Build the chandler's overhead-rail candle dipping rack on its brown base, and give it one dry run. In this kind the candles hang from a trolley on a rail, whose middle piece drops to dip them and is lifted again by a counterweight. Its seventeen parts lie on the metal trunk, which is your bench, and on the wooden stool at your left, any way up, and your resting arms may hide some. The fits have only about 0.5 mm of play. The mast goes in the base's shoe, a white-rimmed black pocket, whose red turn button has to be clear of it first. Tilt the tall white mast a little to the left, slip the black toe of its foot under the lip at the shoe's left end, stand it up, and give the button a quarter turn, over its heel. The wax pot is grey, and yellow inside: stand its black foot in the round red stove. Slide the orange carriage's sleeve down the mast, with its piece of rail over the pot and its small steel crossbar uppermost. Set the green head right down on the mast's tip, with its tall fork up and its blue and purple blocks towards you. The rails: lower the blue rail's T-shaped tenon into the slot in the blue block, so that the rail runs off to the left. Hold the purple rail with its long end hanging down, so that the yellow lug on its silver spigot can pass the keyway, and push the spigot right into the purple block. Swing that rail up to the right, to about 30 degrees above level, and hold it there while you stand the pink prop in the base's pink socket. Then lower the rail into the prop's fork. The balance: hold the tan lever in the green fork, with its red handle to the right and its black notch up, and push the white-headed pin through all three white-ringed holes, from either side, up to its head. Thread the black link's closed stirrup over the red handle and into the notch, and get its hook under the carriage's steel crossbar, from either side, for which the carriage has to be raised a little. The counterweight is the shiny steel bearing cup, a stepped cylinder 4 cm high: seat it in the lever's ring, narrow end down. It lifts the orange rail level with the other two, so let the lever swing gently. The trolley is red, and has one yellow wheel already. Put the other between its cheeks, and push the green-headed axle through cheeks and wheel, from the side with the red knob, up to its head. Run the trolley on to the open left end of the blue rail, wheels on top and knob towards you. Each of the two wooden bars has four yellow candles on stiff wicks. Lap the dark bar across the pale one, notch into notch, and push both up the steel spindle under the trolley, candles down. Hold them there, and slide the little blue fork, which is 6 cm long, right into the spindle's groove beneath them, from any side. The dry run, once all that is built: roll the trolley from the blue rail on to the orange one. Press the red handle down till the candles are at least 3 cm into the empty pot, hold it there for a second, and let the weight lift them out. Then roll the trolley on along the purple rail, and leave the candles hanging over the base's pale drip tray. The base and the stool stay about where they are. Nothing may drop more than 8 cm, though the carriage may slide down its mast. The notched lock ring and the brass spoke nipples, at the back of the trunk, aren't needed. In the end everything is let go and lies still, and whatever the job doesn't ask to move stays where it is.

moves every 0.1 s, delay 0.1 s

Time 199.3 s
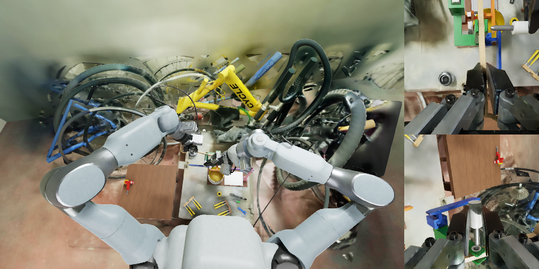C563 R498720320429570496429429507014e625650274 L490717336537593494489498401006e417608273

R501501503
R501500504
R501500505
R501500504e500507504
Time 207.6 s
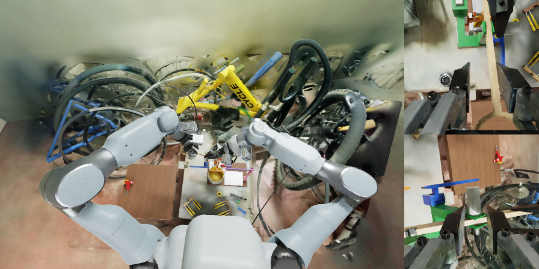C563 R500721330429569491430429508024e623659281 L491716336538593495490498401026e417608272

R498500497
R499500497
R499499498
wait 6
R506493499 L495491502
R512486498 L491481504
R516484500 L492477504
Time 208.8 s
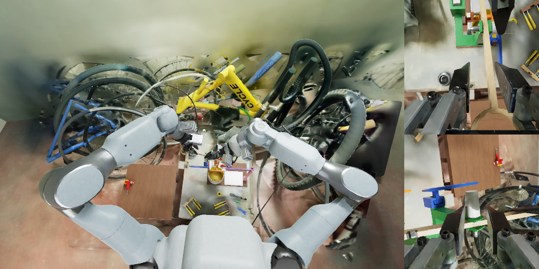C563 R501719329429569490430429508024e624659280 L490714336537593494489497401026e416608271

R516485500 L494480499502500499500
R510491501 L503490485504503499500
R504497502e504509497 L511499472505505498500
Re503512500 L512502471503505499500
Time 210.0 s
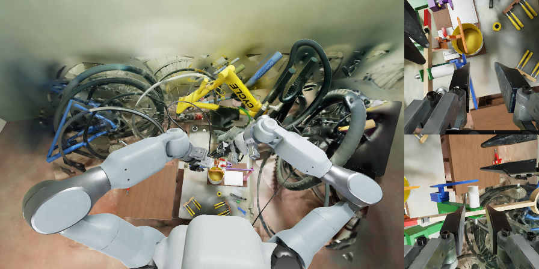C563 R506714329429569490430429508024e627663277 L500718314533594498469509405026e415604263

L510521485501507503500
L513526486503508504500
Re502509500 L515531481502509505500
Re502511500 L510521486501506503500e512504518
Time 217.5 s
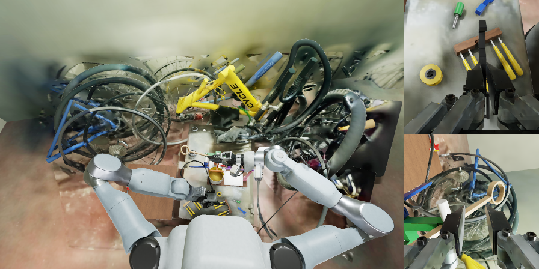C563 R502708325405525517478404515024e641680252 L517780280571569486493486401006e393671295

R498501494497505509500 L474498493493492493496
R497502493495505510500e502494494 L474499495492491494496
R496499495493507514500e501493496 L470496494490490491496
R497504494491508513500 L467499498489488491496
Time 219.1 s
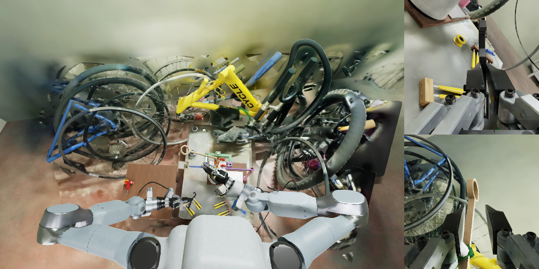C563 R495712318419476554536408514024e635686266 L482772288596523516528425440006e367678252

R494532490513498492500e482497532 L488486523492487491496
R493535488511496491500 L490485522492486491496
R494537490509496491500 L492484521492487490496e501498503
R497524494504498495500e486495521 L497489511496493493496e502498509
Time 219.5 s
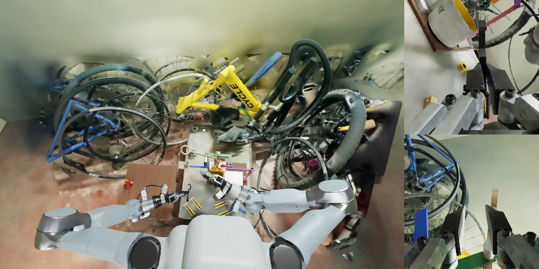C563 R491726312414476545525403496024e627687277 L476764299593511535526413458006e366678249

R497523495503498495500e483491524 L498490511496493494496
R494528490505495493500 L496486519493489491496
R496533491504495492500 L498483520491488489496
R497531493503496493500 L499484520491488489496
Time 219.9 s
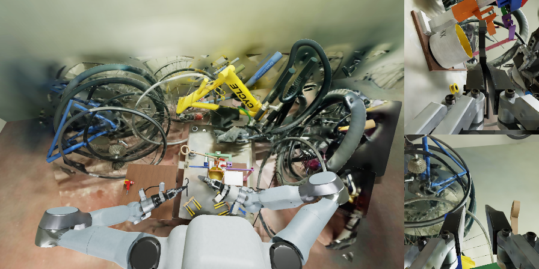C563 R489734310410480540518402492024e622686284 L475760305589505546522408468006e367678251

R498519496501498496500e485495516 L501490510495493493496e503499511
R498516496500498496500e484493518 L501491509496494494496e503498512
R497517494501496495500 L500490513494493494496
R499518496501497496500 L502489512495493494496
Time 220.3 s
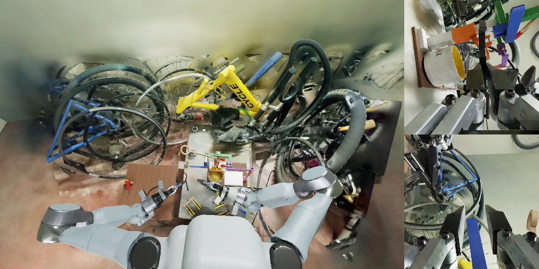C563 R488742307408485535512401491024e617686289 L474756311582500557515403479006e367678254

R500510498 L501493507498496496496e502499508
R499509498501499498500e490498509 L502495504498497497496e503499510
R499509497e488496511 L500496506497496497496
R499509497500499498500 L501494506498497496496
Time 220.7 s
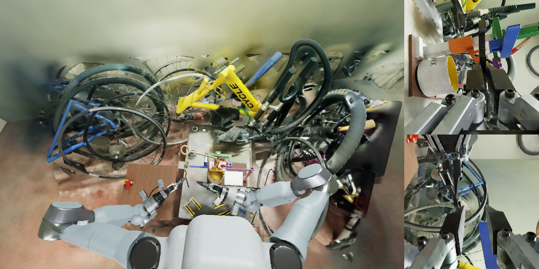C563 R487747306406488533509401489024e614686292 L474753315578499563510402485006e368678255

R500509498500499498500 L501495506498497497496
R500508499501499498500 L502496505498497497496
R500508498501499498500 L501495505498497497496e502499507
R499508497500499498500e491497507 L501496505498497497496
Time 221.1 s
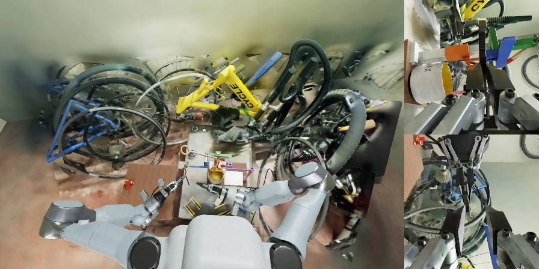C563 R487750305406490531507401489024e612685294 L474751317574497567506401489006e368678257

R500506499e491496508 L501497503
R500502500 L502498500
hold
hold
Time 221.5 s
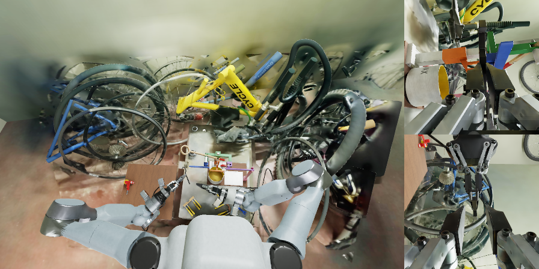C563 R487752304405491531506401489024e609685296 L474750318573496568504401490006e369678258

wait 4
R494500502
R488500505
R484500505
R485500504500499500500
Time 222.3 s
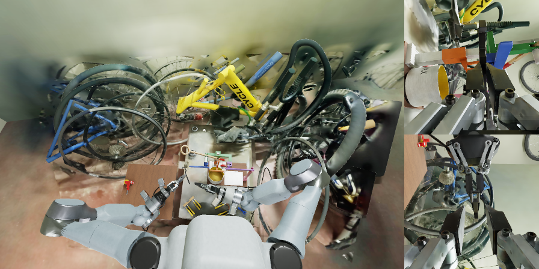C563 R483752306405491531505401489024e607685298 L474750318573496568504401490006e369678258

R488500503e488498509
R491499503e488497508
R493499502
R494500502
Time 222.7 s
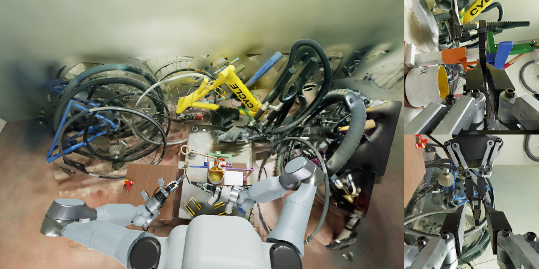C563 R479752307405491530506401489024e603686300 L474750318573496568504401490006e369678258

R493500503
R492499503
R494499502e491497506
R497500501e493497505
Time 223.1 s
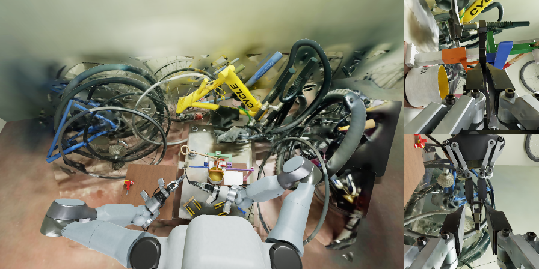C563 R476751308405491530506401489024e601686301 L474750318573496568504401490006e369678258

hold
R500501501500500499476
R500500500500500499476
R500500500500500500485
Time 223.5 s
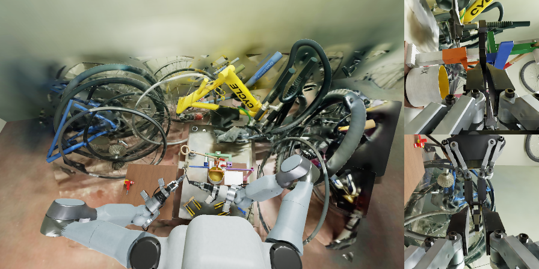C563 R476751308405492530505401489013e599685302 L474751318573497568505401490006e369678258

R500501500500500500489
R500501500499500500489
R500501500499500500489
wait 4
L500500500500500500514
L500500500500500500514
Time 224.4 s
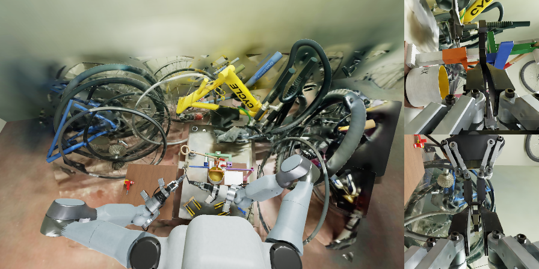C563 R476751308405492530505401489012e599685302 L474750318573497568504401490007e369678258

L500500500499500500511
hold
L499502501
L499502500
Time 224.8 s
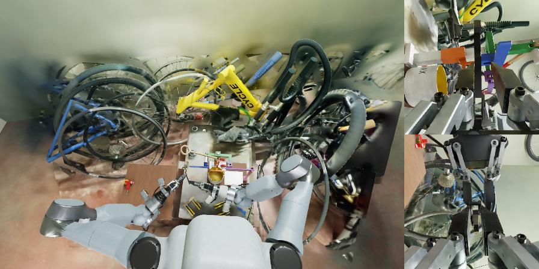C563 R476752308405492530505401490012e599685302 L474750318573496568504401490018e369678258

L499502500
L499502500
L499502500
L499502500
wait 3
R500499500 L492501494
R501498500 L484501487501500500500
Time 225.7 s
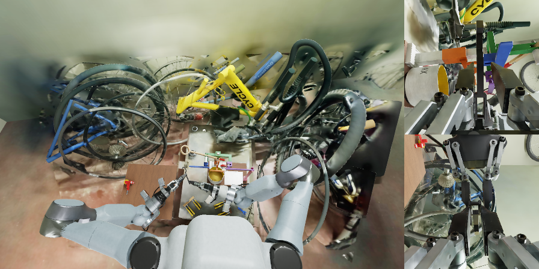C563 R476751308405492530505401490012e599685302 L474750318573497568504401491018e368678256

R501499500498500499490 L481503486502500502500
R501499499496500498490 L482503488502500503500
R502498499492500497490 L486503494505501507500
R504497499489500497490e501477500 L491503499509503511500
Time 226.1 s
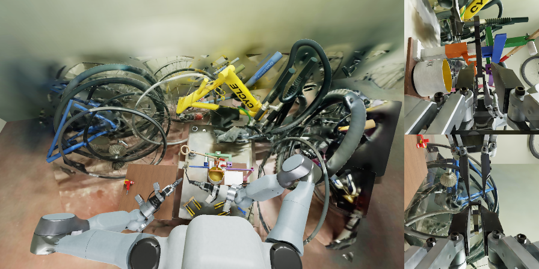C563 R477751308405496531502400496012e600681302 L467751311575498566509401486018e365677242

R505495500486499496490e504470498 L494502505511504512500
R505494498483499494490 L495502508512505513500
R506492500483500494490 L496503511512506514507e500503487
R506491498483500495490 L496504513513506514507
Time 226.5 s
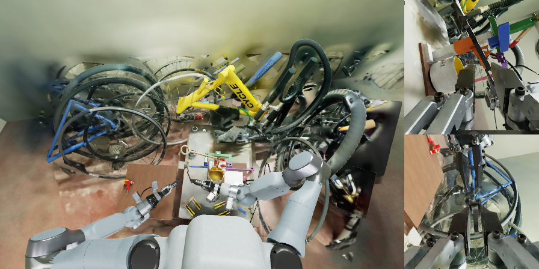C563 R479750309405509530496401516012e603671300 L467753312580502560524407472019e365678232

R507492499483501494490 L498506514513507513513
R507491499483501494490 L498509515512508513509
R508489498483501495490 L499509518513508513513
R509490498484502495490 L499510519513508512509
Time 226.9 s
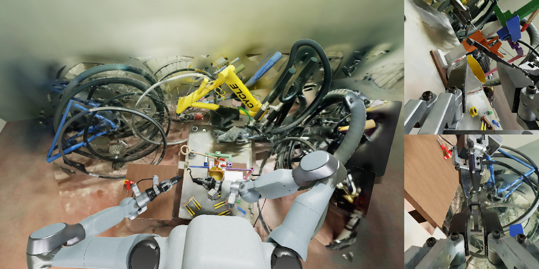C563 R482748309408527527487411545012e607655294 L466756318586509551538422450034e365677239

R510490498484502494490 L499513520513508512514
R510489498483501494490 L498515521513508512510
R512486499483502495490e510470476 L498517522513509512515
R514486499484503495490e510472475 L498517524513509512511
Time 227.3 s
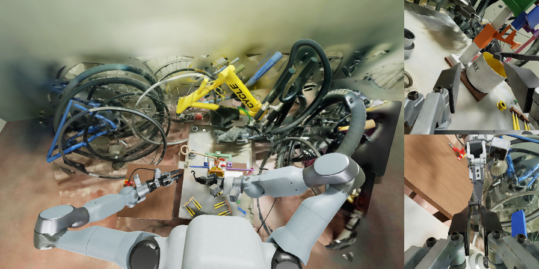C563 R487745309411540522482425564012e609644288 L466760325589514543542438434048e367675252

R515484498484503495490 L498518526513508511515
R517484497484503495490 L497519527512508511511
R522482499484504496490 L497519526511509511513
R525480499484505496490 L497517527511508511508
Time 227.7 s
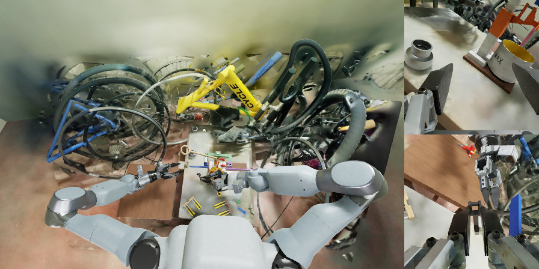C563 R493739308415551514481446582012e613632277 L466767334591521535541458419065e372674267

R527478500486506497490 L498516523509508510509e509507517
R528477501487507498490e516486460 L498514520507507508506e507509512
R520485501491505499490e513494472 L498508515505504504500
R520484502493506499490 L500507512504504504500
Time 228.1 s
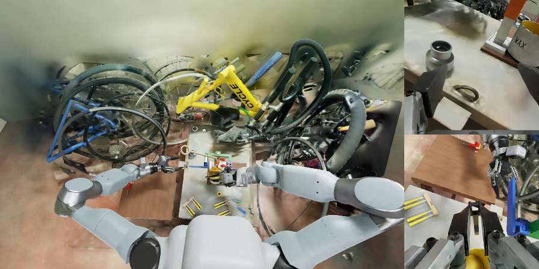C563 R504731307418557510487466593012e617625262 L465773343591529528536473411074e376676275

R526482501489508499490 L499510512504505506500
R522482501491507500490 L500507512504505505500
R523483504492507499490 L499506511504504504500e503506505
R527480505491508498490 L499507510503504504500e503508504
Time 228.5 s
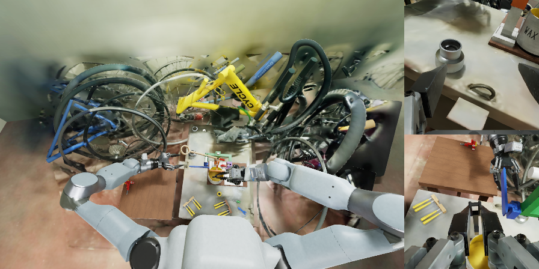C563 R513725307420559509496479598012e621622251 L465776347591534524532481407075e379676280

R527480507492507498490 L500506511503503503500
R526480511493506498490e505500477 L501506510503504504500
R527480515493506497490e503499483 L501506509503504504500
R524481515494505497490 L500505508502504503500
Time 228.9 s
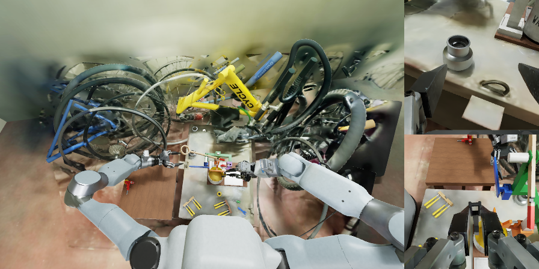C563 R523717310423563508505493600012e623621241 L464778351590538521528486405075e381678282

R515489520497502498490 L500505508503504503500
R507495526 L500506509503504504500e505505506
R503499529 L500506510503504504500
R502500529 L501505511503504503500
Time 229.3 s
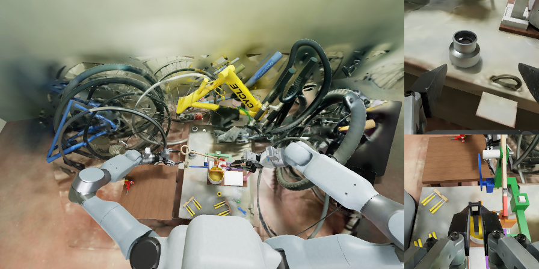C563 R529713319424565508508496600012e621620243 L464781355589542517523491403075e383679285

R502503527e498507524 L501506509503504503500
R501505526500500501490e500509523 L500506509503504504500
R500510522500500503490 L500507509503504504500
R500515519500500504490 L501506509503504504500
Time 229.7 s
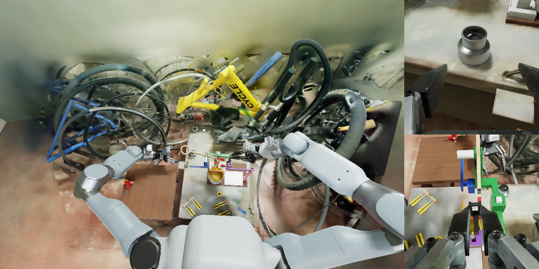C563 R529714330423564508508496600012e620622252 L464783359588546515518497402075e386680289

R499521512500500506490 L501504505501503502500
R498525508500500507490 L501502502
R498527502500500509490
R498525500500500510490 Le497504497
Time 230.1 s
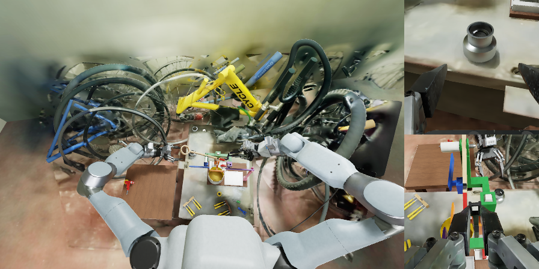C563 R528722334418556509508496600012e622629260 L464784361587548513515499401075e388680291

R499519499499500507490 L502500499e497504497
R499515499500498505490
R498512499501496505490
R499514497500496504490
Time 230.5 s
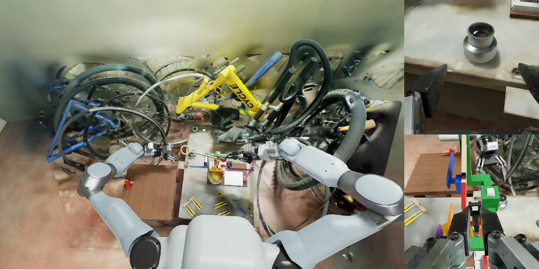C563 R528730334412547507505496600012e624637266 L464784361587548513515499401075e388681291

R500509499500498502490e506515504
R499507498501495501490e504515506
R498505498502492502490
R499507499502491501490
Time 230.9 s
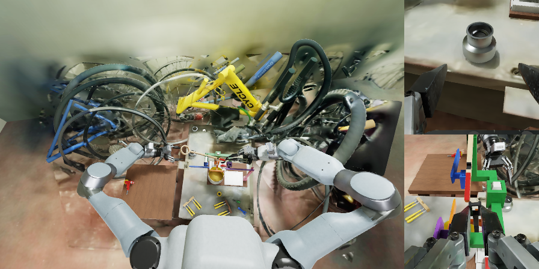C563 R528733333410544502500495600012e625642269 L464784361587548513515499401075e388681291

R499506498502488498490
R499504497503484496490e492511519
R499503499504482496490e492514520
R498502500504482497490
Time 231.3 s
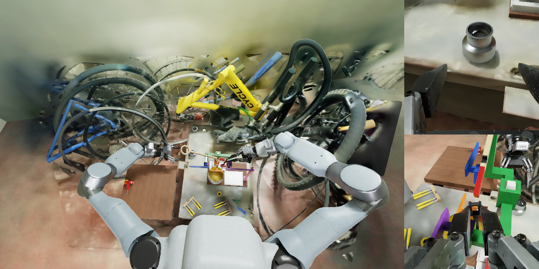C563 R528735331413547485479492597012e622645276 L464784361587548512515499401075e388681291

R498501501503490498490
R499501503
hold
hold
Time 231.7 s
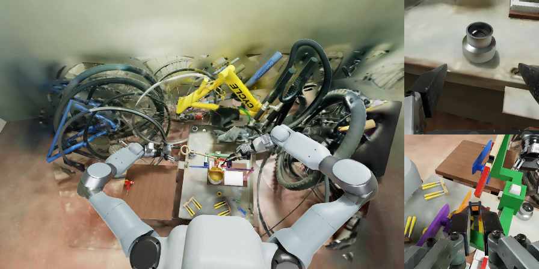C563 R527735332417550477467489594012e619647281 L464784361587548512515499401075e388682291

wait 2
L513506503
L523511505501499500500
L522509503
L516508501
L515508503
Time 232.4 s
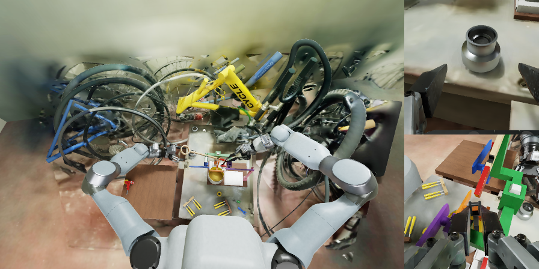C563 R527735331417550477467489594012e619647281 L471787362587548513516499401075e391683294

L516507503
L511505503
L508504503
L507504503
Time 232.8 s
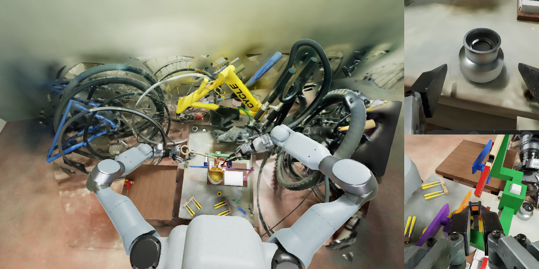C563 R527735331417550477467489594012e619647281 L476790362587548513515499401075e393685296

L508504502
L507504502
L507504502
L506503503
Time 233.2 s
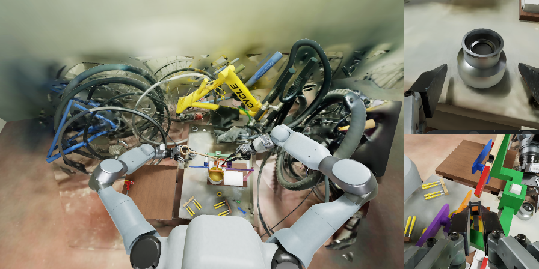C563 R527735331417550477467489594012e619647281 L479792363587548513515499401075e395686297

L504501502
L502500502
L501500502500500499460
L501500502500500499460
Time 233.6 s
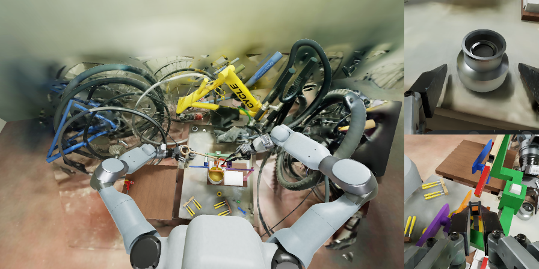C563 R527735331417550477467489594012e619647281 L480792363587548513515499401070e396687298

L500500501500500500460
L501499501500500500460
L501499501500500500460
L501499501500500500460
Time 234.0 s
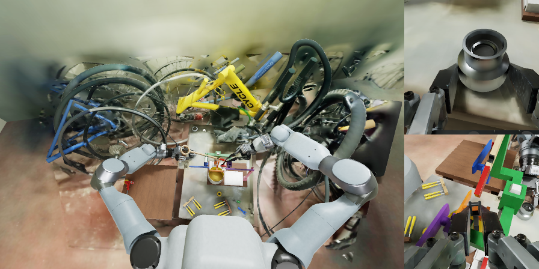C563 R527735331417550477467489594012e619647281 L480793363587547513515499401050e396687298

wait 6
L490489501
L479478502
L479470505505500501490
L486468505509500502490
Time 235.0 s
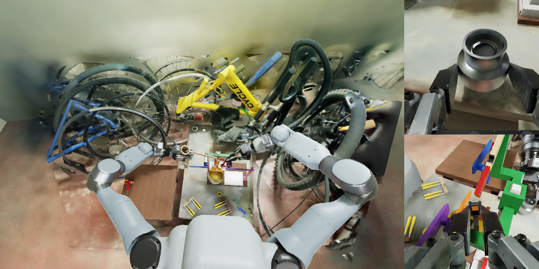C563 R527735331417550477467489594012e619647281 L475787363587548513515500401050e393683295

L498464503514502502490
L503461502517503503490
L507461501517503503490
L507462501518503503490e480488475
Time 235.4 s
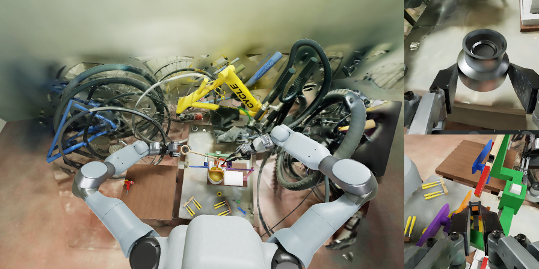C563 R527735331417550477467489594012e619647281 L473774365584549521511521403050e386674289

L506465500518503503490e480494474
L506463502518503501490
L508465501518505502490
L506468501518505502490
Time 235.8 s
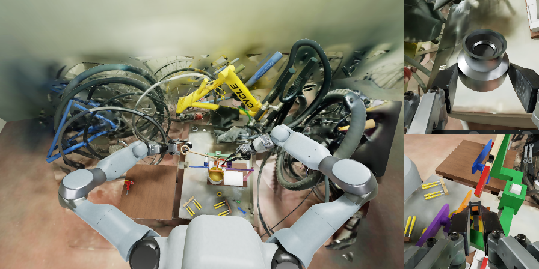C563 R527735331417550477467489594012e619647281 L475761366583548529504546411050e379670279

L506469501517504502490
L505470500517504502490
L506472500518505502490
L505473500518506501490
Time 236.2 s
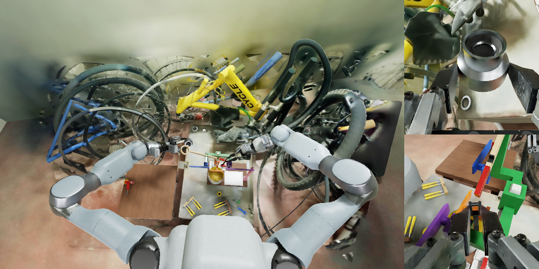C563 R527735331417550477467489594012e619647281 L476749366583543536494570429050e375668273

L505474499518506501490e492506486
L504475500518505502490e492507486
L505477498517505501490
L505479497517505501490
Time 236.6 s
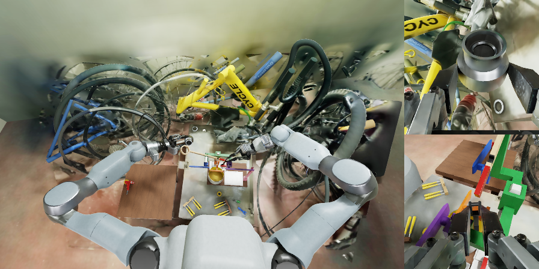C563 R527735331417550477467489594012e619647281 L478739366585537539486586450050e373669268

L504481497517506501490
L504481497516506501490
L503480498516505501490
L503479498517506501490
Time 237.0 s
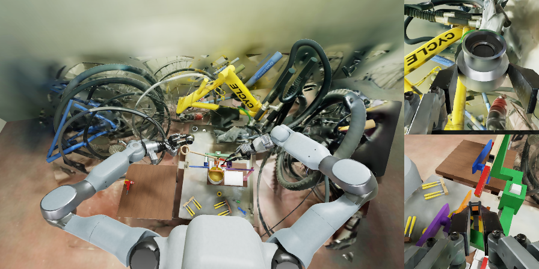C563 R527735331417550477467489594012e619647281 L480733364587530539480594472050e372670265

L504478497518506500490
L503478497517506500490
L502479497517506501490
L502477498518506501490
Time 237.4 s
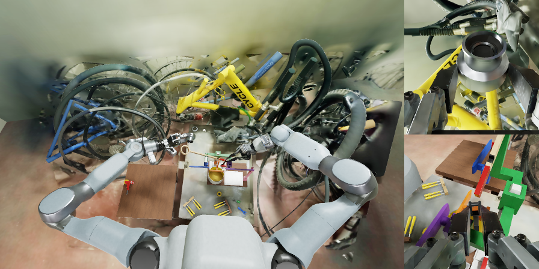C563 R527735331417550477467489594012e619647281 L482724363590522537476597499050e371671264

L502477498517505500490
L502478497517505500490
L502478495517506500490
L501478495517506500490
